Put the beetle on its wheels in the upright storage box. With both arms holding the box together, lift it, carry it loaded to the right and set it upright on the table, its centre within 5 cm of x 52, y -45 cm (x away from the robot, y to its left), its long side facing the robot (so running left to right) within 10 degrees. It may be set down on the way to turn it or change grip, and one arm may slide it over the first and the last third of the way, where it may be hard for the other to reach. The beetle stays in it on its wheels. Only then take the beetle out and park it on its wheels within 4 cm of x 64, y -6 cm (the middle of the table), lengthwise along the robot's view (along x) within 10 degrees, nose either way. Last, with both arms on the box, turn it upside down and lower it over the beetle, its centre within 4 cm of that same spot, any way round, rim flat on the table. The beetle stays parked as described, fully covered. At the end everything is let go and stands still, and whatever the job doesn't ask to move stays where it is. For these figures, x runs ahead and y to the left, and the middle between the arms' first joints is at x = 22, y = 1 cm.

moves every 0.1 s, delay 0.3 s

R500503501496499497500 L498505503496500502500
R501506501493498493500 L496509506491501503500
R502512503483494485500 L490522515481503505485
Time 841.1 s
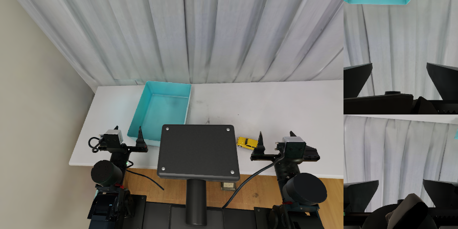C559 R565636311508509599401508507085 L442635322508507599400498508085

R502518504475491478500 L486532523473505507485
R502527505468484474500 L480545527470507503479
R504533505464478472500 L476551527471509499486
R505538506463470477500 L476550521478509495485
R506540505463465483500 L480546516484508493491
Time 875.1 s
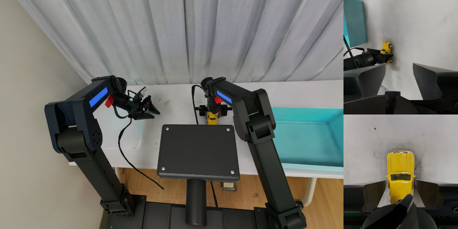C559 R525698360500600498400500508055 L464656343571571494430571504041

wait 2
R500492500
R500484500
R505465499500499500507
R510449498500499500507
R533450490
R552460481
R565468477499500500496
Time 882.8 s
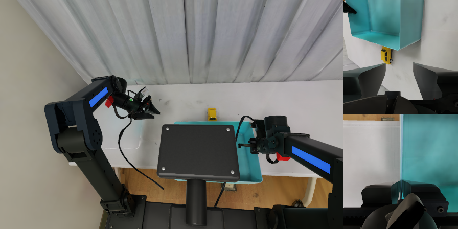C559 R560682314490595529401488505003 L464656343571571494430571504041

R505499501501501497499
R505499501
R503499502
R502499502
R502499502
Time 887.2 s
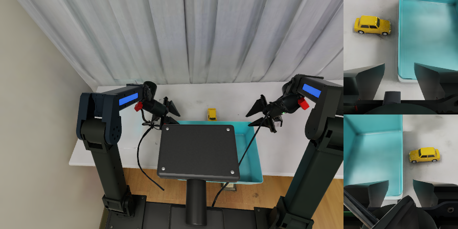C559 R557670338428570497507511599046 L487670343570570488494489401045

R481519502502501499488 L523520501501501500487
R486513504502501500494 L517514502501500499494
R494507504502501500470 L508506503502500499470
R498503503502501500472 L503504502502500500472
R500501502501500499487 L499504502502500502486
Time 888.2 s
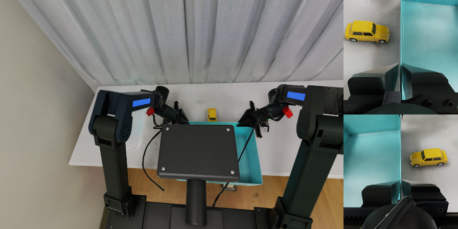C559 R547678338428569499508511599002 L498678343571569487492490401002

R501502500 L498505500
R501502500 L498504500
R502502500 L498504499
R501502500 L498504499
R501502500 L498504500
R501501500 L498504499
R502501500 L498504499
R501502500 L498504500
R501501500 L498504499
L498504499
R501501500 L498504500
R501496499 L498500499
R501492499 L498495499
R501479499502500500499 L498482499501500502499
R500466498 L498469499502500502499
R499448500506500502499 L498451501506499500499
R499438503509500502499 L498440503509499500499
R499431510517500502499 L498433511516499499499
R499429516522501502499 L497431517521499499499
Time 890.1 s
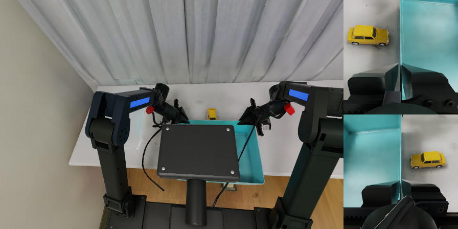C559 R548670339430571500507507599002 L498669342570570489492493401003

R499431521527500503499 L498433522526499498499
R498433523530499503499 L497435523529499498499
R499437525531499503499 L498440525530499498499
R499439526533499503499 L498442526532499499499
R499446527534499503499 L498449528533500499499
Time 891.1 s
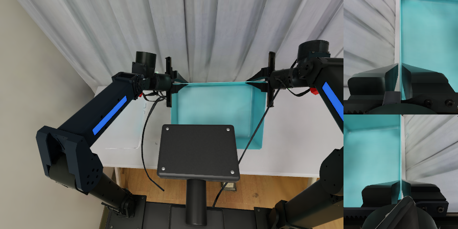C559 R549624358435555552505434575002 L499624361574553541494566425003

R500475527538497501499 L499479529537501498499
R500482525539496500499 L499486527538501498499
R500492518540496500499 L498495521538501499499
R499497511540496499499 L498500514539501499499
R499508503537496499499 L498511506536502499499
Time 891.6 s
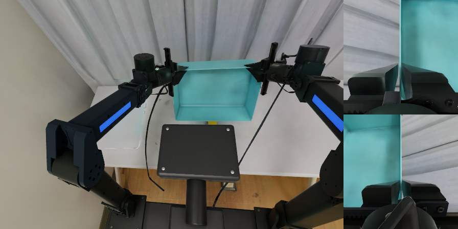C559 R549621372436527572503407537002 L500621375575526561497593464002

R500517497534497498499 L498520501533502499499
R499516491526497498499 L498519495525502499499
R499510488521497498499 L498513491520502499499
R500506489514497498499 L499508492514502500499
R500508490508497498499 L499509494507501501499
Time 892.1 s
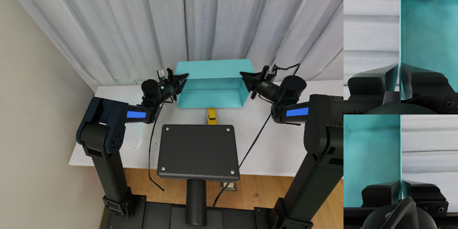C559 R549637375436497577501400496003 L500637378575497566501600504003

R500507493502497498499 L499507497
R500506495500497498499 L499506499
R500506496499497498499 L499506500
R500506496499497498499 L499506500
R500506496499497498499 L499506499
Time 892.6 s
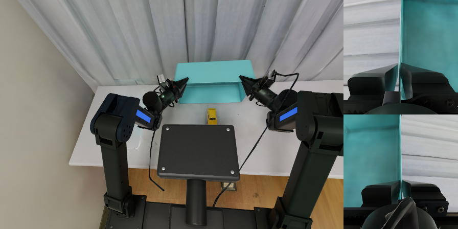C559 R549637373436487575500402483003 L500637376575486564503598518003

R500506496499497498499 L499505500
R500505496499497498499 L500505500
R500505496 L499505500
R499504497 L499504500
R499503498 L499504501
R499503499 L499504501
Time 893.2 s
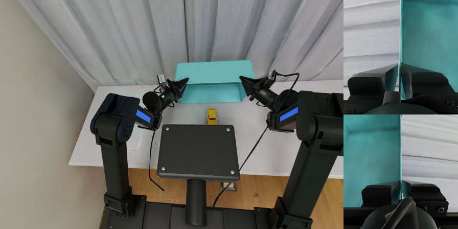C559 R549638373434487574499402482002 L500637376576486563502598519003

R499503499 L499504501
R499503499 L499504501
R499503499 L499503501
R499503499 L499503501
R499503499 L499504501
R499503499 L499504501
R499503499 L499503501
R499503499 L499503501
R499503495499500499509 L499504497498500501509
R499504491498500498500 L499504493498500502500
R499508482498500495500 L499508484498499505500
R499511476498500494500 L499511477499499507500
R499514471499500492500 L498514472500498508509
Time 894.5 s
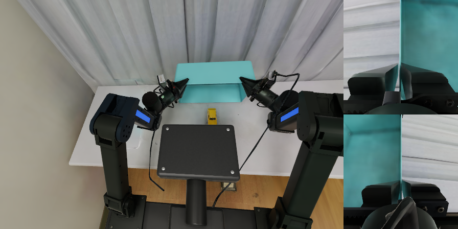C559 R549638371434488574497402481003 L500638374577487563501598519003

R498516469499500492509 L499516470500498509500
R498517470500500491514 L499516472501498510514
R498517472501499490500 L499516474502499510500
R497511481502499492500 L499510482504499508500
R495497488507498493496 L502495489508500505495
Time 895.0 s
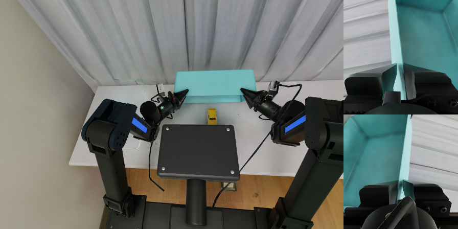C559 R549644357433497575484403482012 L499644360577497563487597520012

R496490495508499495540 L503488496508500502540
R496488498507499497540 L503487499507501501540
R496487500506498498540 L505483500508501499539
R495487501506498499521 L505479500509502497520
R495487501506498499508 L505478500510502497508
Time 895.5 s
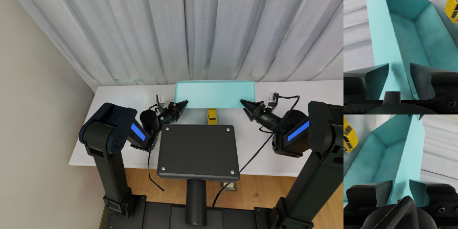C559 R549651351434505575477404486051 L497653355576509564476596515052

R495486501506499499500 L506476500510502497500
R496489500505499499500 L505480500508501497500
R498493500503499500500 L504487500505501498500
R499497500 L502492500503501499500
R499504498501499498513 L501500498503501502513
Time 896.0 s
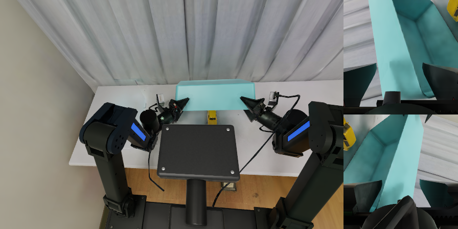C559 R548649351433503574476405481072 L497650355577504564478595520072

R499509496502499495513 L501507496503501504513
R499518493504498490507 L500516493505502509507
R499524491506496487500 L501524491506504513500
R499527487509493483500 L501527487510507517500
R498527484512490480500 L500528485513510520500
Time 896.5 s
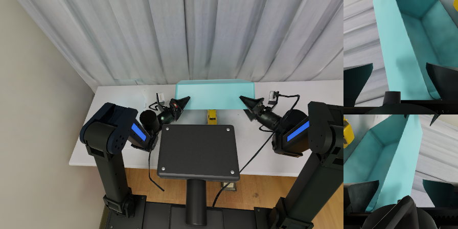C559 R548650351432504574471407477084 L498651354577503563475593526084

R499530480514488479500 L499530481516512520500
R500533478515487480500 L498533479517512519500
R501535477517487481500 L497535478518513519500
R501534477519486481500 L497533479520513518500
R502533480520486481500 L496531482521513517500
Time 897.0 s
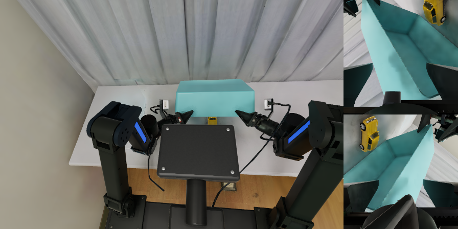C559 R547663343424513564451424457084 L498664346584513552458576549084

R502532483521487482500 L495530484522512517500
R502528484523487483500 L495527487524512516500
R502525486524487484500 L495525489525511516500
R503523486524487484500 L494524489525512515500
R503524485524487485500 L494526489524512515500
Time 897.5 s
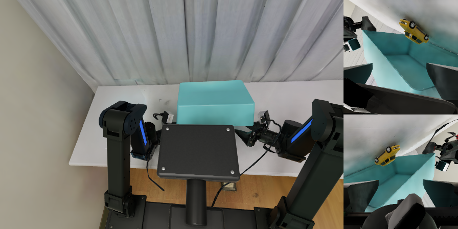C559 R548679335418521554443457430084 L495679339589520540455544578084

R503527484518486486500 L493530487518513515500
R503529483512486487500 L493533485513513515500
R504524481505489490500 L492529484505511512500
R505518481500492493500 L491523483499508509500
R509507483499496498500 L487513483497505505500
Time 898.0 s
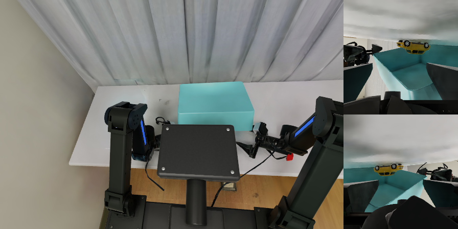C559 R551692331415529544453496412084 L492690335591528532466504594084

R512500485 L483506484497503501500
R515497487499499503500 L481502486498502499500
R516497488498499503500 L481501487498502499500
R518494489498500504500 L480498489498502499500
R519492490497500504500 L479496490498503498500
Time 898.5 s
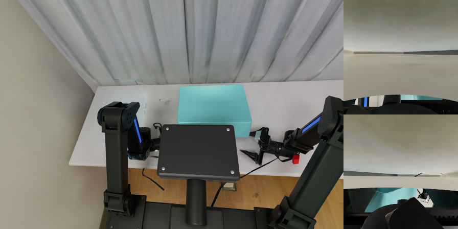C559 R558697326416537539459502409084 L485696331589535527471500596084

R520488491497499503500 L477491491497502499500
R519482491496499503500 L477486491496502498500
R513483492496500504500 L484487490496502498500
R508486492496500504500 L490491489495502498500
R502490494497500503500 L497496490496502498500
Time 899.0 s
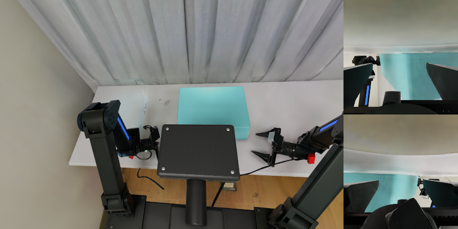C559 R569694324416536539459504409084 L473692332589535528471498596084

R498494495497500503500 L500498492496501497500
R497496496497500503500 L503499493496500497500
R496496496496500504500 L502499494497500497500
R497496496496500504500 L502499495497500497500
R497497496496500503500 L502499495497500497500
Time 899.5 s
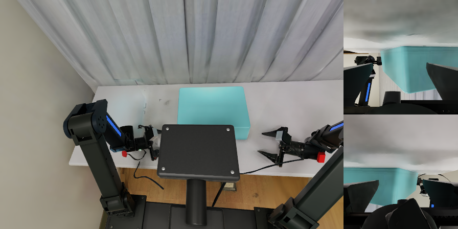C559 R572691323415536539459504409084 L470690330590536526473498596084

R497498497497500502500 L502500495497500498500
R498499498 L501501497
hold
hold
hold
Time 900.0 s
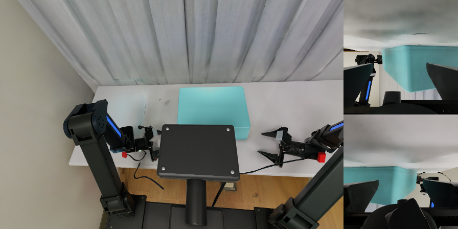C559 R572690322414535538459501409084 L470689329590535525473500596084

hold
hold
hold
hold
hold
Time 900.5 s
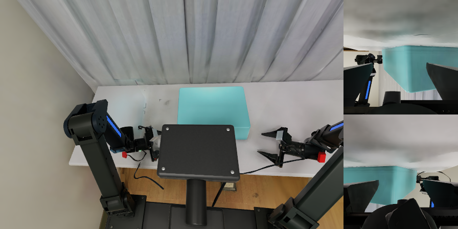C559 R571690322414535538459500409084 L470690329590534525473501596084

hold
hold
hold
hold
hold
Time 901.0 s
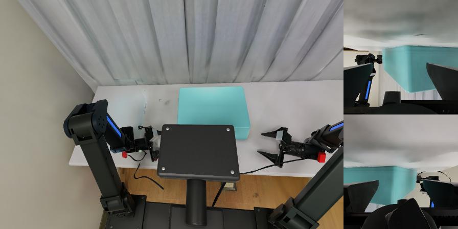C559 R571690322414535538459500409084 L470690329590534525473501596084

hold
hold
hold
hold
hold
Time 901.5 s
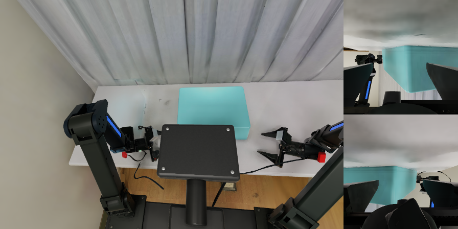C559 R571690322414535538459500409084 L470690329590534525473501596084

done
